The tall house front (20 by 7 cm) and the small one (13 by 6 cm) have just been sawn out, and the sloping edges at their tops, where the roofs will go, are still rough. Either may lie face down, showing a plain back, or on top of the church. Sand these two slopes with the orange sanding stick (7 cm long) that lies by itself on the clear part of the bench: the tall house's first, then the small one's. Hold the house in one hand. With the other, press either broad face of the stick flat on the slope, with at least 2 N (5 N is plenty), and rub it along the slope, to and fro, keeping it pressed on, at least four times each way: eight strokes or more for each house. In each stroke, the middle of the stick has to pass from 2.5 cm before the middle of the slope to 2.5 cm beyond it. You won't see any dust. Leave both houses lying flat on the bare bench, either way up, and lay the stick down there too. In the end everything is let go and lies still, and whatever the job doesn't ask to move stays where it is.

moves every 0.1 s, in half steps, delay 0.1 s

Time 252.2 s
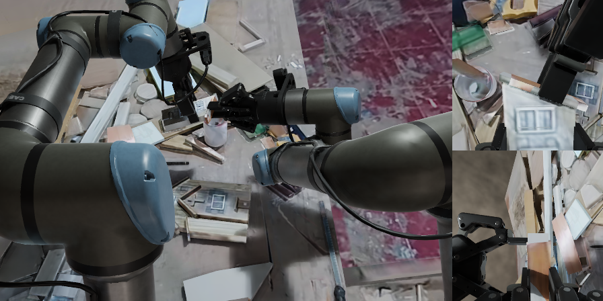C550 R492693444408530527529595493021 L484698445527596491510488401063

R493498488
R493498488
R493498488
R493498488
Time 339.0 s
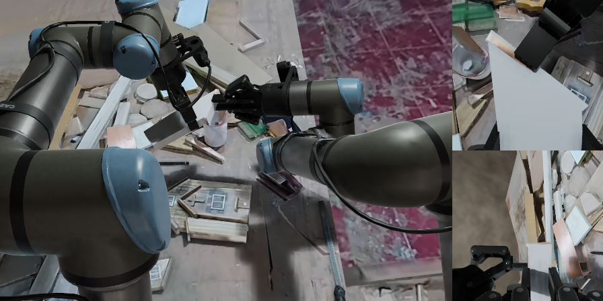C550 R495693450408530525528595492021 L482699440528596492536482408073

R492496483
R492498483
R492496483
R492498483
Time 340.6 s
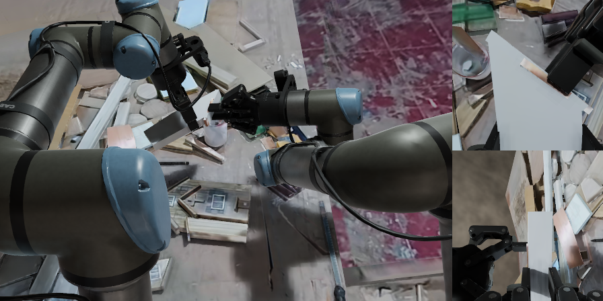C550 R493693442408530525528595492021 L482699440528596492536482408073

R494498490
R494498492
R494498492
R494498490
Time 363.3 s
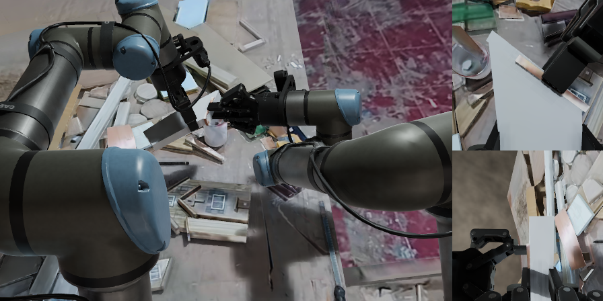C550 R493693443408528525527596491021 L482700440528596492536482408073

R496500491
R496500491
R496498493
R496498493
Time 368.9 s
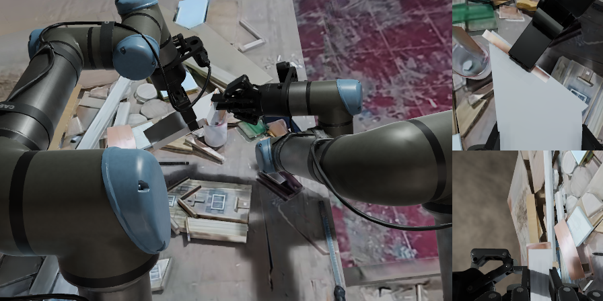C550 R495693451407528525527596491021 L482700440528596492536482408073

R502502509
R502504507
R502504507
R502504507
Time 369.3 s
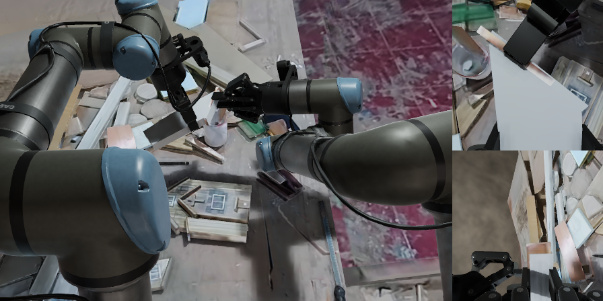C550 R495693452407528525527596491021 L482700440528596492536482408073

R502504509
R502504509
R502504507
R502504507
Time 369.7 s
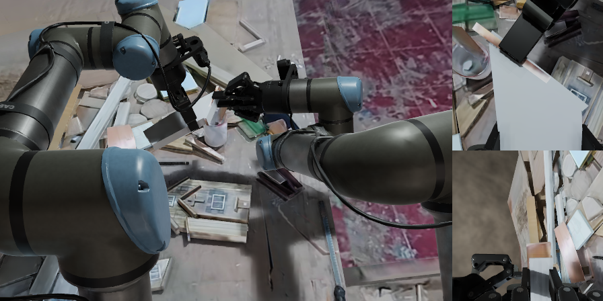C550 R495693453407528525527596491021 L482700440528596492536482408073

R502504507
R501504504
R501504502
hold
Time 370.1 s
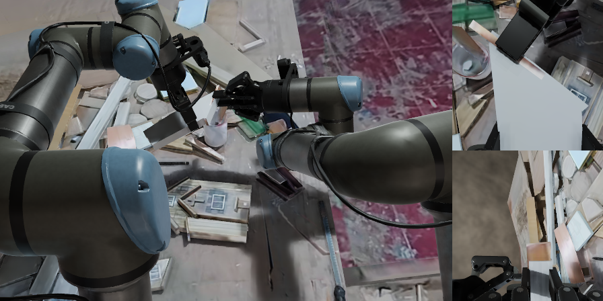C550 R495693454407528525527596491021 L482700440528596492536482408073

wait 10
R499502498
R498502493
R497502489
R493500486
R493498486
R493498486
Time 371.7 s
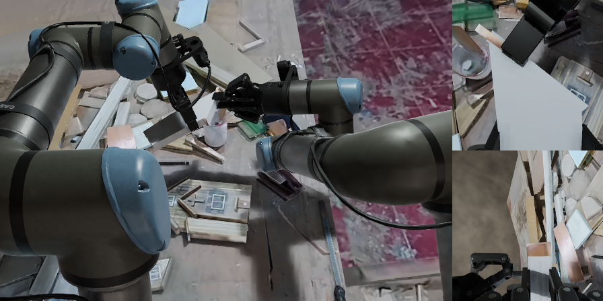C550 R495693452408528525527596491021 L482700440528596492536482408073

R493500486
R493500486
R494500484
R494500484
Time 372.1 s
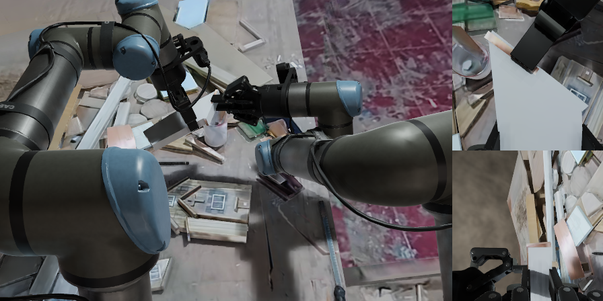C550 R494693450408528525527596491021 L482700440528596492536482408073

R494500484
R493500486
R493498486
R493498486
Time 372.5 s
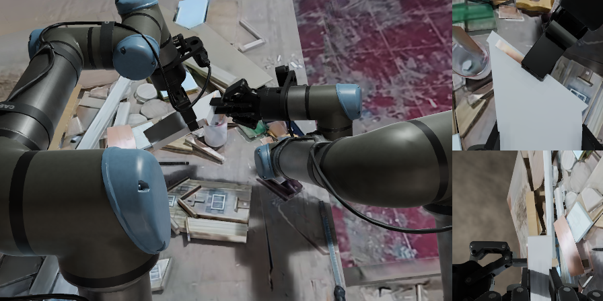C550 R494693447408528525527596491021 L482700440528596492535482408073

R493500486
R493500486
R493500486
R494500484
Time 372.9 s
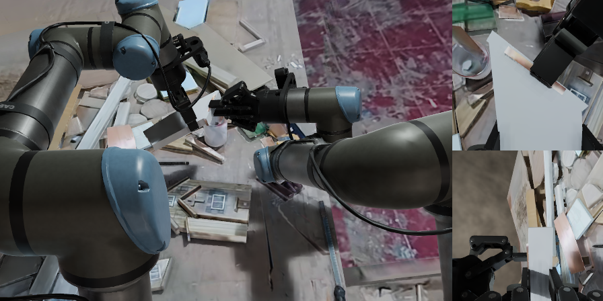C550 R493693445408528525527596491021 L482700440528596492535482408073

R493500486
R495500486
R494500490
R495500488
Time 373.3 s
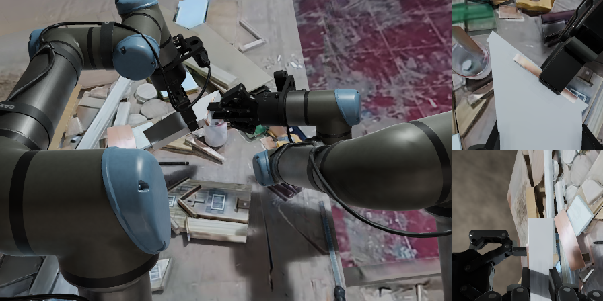C550 R492693443407528525527596491021 L482700440528596492535482408073

R496500491
R496500491
R496500493
R496500493
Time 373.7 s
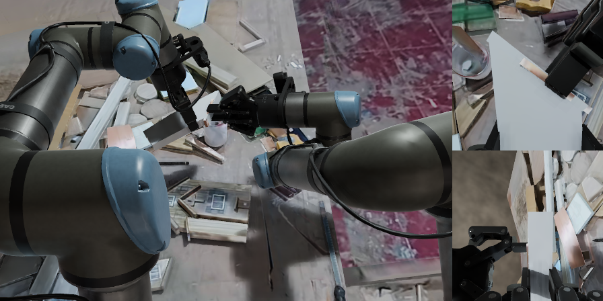C550 R492693442407528525527596491021 L482700440528596492535482408073

R496500493
R496500493
R496500493
R496500491
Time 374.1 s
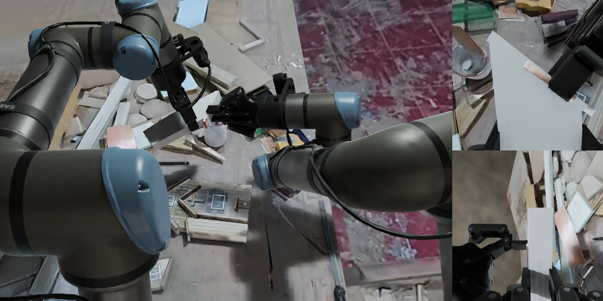C550 R492693441408528525527596491021 L482700440528596492535482408073

R496500491
R496500491
R496498493
R496498493
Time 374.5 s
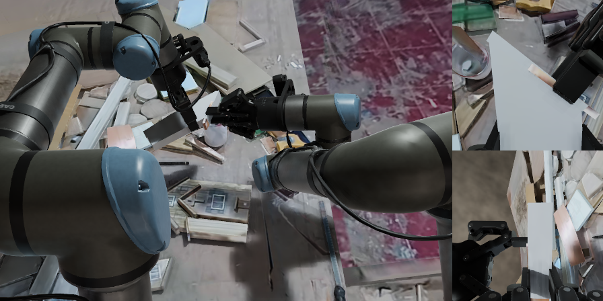C550 R492693440408528525527596491021 L482700440528596492535482408073

R495498495
R497500495
R497500497
R497500497
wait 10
R499500502
R501500504
R502502509
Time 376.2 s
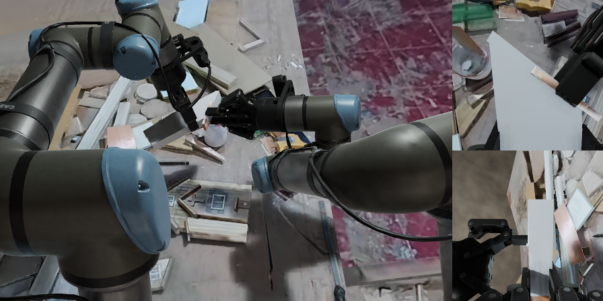C550 R492693440407528525527596491021 L482699440528596492535482408073

R503502511
R503504511
R503504511
R503504511
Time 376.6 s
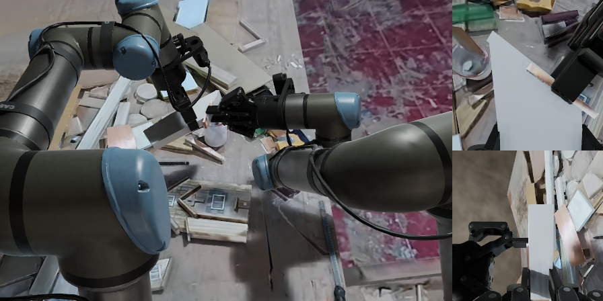C550 R492693441407528525527596491021 L482699440529596492535482408073

R503504513
R503504513
R503504513
R503504511
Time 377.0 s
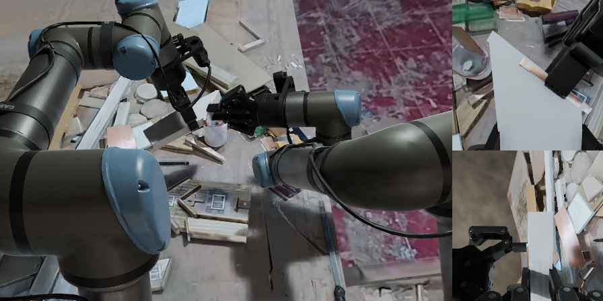C550 R492693443407528525527596491021 L482699440528596492536482408073

R503504511
R503504513
R505504514
R505504514
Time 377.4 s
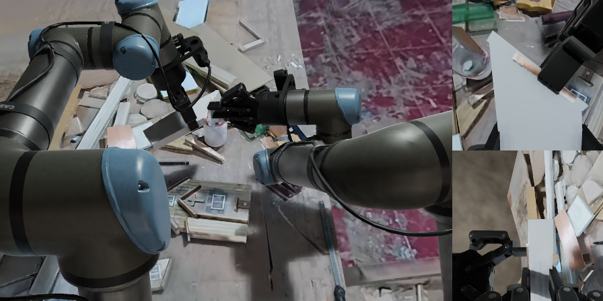C550 R493693445407528525527596491021 L482699440528596492536482408073

R503504511
R503504511
R503504511
R503504513
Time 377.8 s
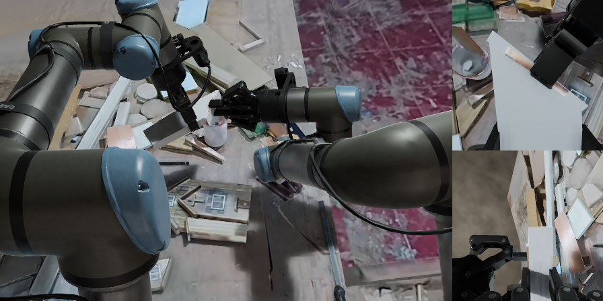C550 R493693446407528525527596491021 L482699440529596492536482408073

R503504513
R503504513
R503504511
R503504511
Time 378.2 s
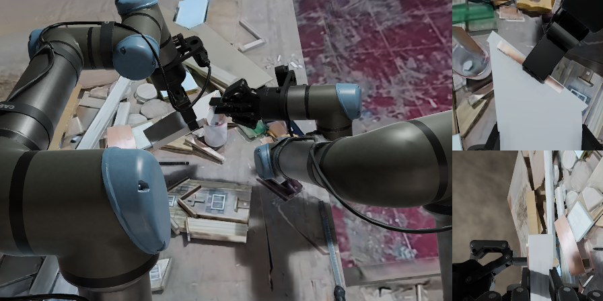C550 R494693448407528525527596491021 L482699440528596492536482408073

R503504511
R505504514
R503504513
R503504511
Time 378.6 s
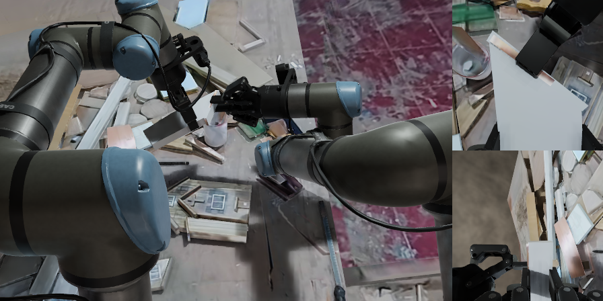C550 R494693450407528525527596491021 L482699440529596492536482408073

R502504509
R502504509
R502504509
R502504509
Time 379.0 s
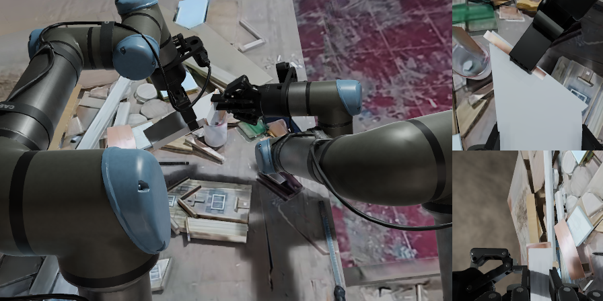C550 R494693451407528525527596491021 L482699440528596492536482408073

R502504509
R502504509
R502504509
R502504507
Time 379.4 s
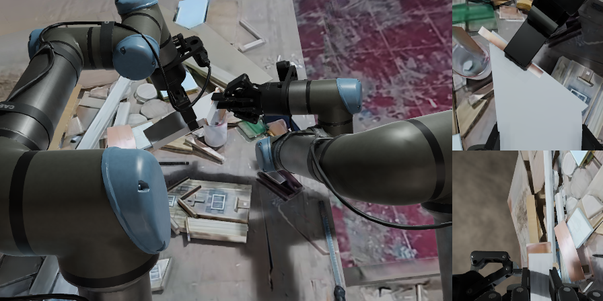C550 R495693452407528525527596491021 L482699440528596492536482408073

R502504507
R502504507
R502504509
R502504509
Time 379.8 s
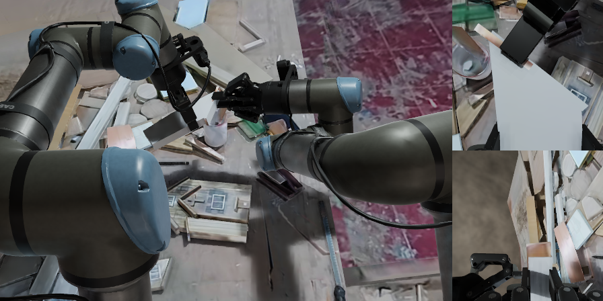C550 R495693453407528525527596491021 L482699440528596492536482408073

R500504506
R501504504
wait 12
R499502498
R498502493
R495502488
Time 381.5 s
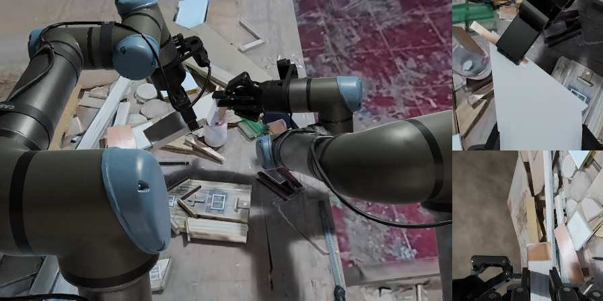C550 R495694454407528525527596491021 L482699440528596492536482408073

R493500486
R493500486
R494498484
R494500484
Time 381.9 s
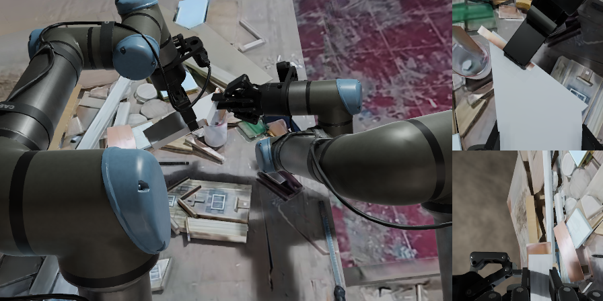C550 R495694451407528525527596491021 L482700440528596492536482408073

R493498486
R493500486
R493500486
R494500484
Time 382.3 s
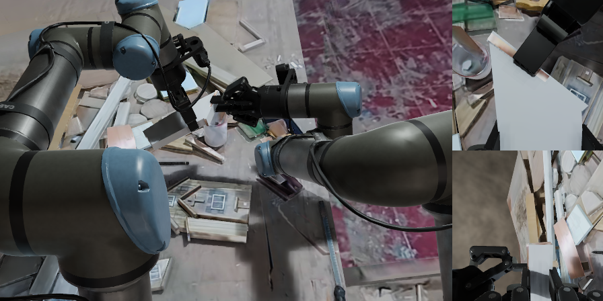C550 R494694449407528525527596491021 L482700440528596492536482408073

R493500486
R493498486
R493498486
R494500484
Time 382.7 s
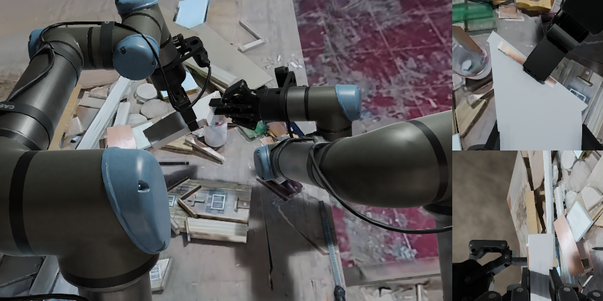C550 R493694447408529525527596491021 L482700440528596492535482408073

R494500484
R493500486
R495500486
R495500488
